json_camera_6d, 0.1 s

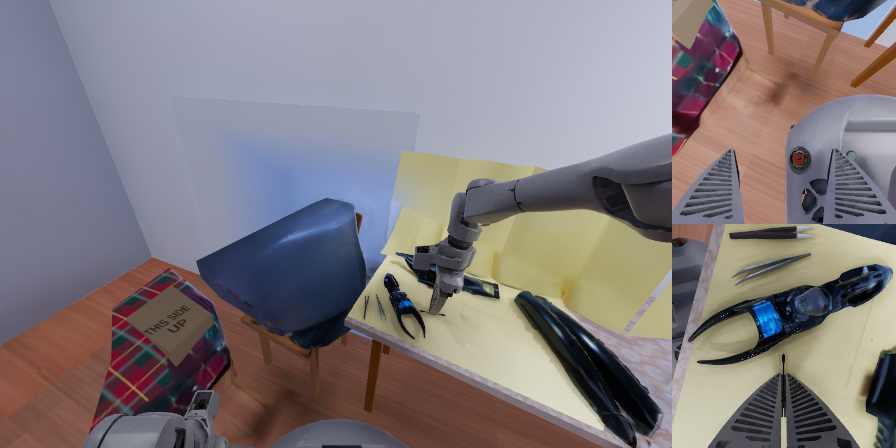R 284 252 793, -8 86 51, 24 -48 84, 2. L -271 541 641, -1 66 75, 100 0 1, 119. Base. Camera 627, 1 -87 -50
{"right": {"position": [0.284, 0.252, 0.793], "rotation": [-0.968, -0.186, 0.167, 0.238, -0.480, 0.845], "gripper": 0.002}, "left": {"position": [-0.271, 0.541, 0.641], "rotation": [-0.004, -0.752, 0.659, 1.000, 0.004, 0.011], "gripper": 0.119}, "base": [0.000, 0.000, 0.000]}

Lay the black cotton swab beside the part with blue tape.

{"right": {"position": [0.283, 0.251, 0.794], "rotation": [-0.968, -0.188, 0.164, 0.236, -0.482, 0.844], "gripper": 0.000}, "left": {"position": [-0.271, 0.541, 0.641], "rotation": [-0.004, -0.752, 0.659, 1.000, 0.004, 0.011], "gripper": 0.119}, "base": [0.000, 0.000, 0.000]}
